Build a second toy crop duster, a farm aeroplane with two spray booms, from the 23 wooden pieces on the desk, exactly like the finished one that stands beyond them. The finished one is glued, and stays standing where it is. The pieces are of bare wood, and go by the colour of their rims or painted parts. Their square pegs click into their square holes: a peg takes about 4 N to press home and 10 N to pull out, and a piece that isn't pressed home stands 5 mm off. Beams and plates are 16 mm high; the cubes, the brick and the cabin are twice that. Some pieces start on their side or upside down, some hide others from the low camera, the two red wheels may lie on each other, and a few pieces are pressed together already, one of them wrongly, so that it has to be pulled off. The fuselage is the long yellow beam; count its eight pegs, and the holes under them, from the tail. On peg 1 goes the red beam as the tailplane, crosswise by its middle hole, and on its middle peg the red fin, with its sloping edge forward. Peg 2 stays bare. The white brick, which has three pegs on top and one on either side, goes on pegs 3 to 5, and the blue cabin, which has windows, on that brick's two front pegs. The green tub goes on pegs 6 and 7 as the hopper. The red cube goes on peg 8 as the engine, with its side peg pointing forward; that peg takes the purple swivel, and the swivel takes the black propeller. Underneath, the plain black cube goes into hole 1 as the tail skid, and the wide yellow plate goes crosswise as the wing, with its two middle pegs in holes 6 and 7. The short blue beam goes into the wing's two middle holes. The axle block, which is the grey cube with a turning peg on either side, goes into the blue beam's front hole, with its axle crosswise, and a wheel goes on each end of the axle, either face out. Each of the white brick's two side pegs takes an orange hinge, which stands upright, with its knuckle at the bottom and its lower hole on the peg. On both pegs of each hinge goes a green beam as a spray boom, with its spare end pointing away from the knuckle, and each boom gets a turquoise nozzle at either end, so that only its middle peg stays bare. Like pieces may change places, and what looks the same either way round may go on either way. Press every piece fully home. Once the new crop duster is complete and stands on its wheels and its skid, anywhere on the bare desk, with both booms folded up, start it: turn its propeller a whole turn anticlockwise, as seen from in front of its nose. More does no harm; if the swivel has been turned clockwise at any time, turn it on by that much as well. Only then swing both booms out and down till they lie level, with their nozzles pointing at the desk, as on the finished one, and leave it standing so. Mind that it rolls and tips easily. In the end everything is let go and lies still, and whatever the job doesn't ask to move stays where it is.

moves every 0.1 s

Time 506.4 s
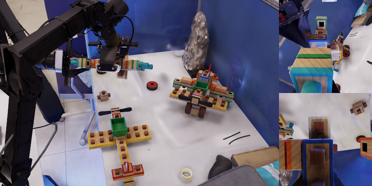C539 R483623451522585547404510527031 L458630452599496483493581441031

L517498498
L514498497499501500490
L512499497
L510499498
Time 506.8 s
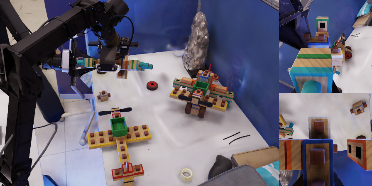C539 R483623451522585547404510527031 L463630451599496484494581441031

L509499498
L509499498
L506500498
L506500498
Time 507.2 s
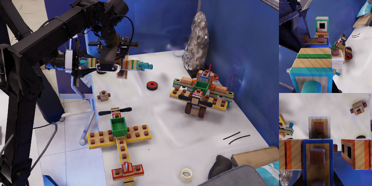C539 R483623451522585547404510527031 L465630451599496484494581441031

L507499498
L505499499
L502500499
hold
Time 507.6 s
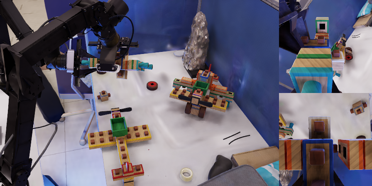C539 R483623451522585547404510527031 L466629450599496484494580441031

hold
hold
hold
hold
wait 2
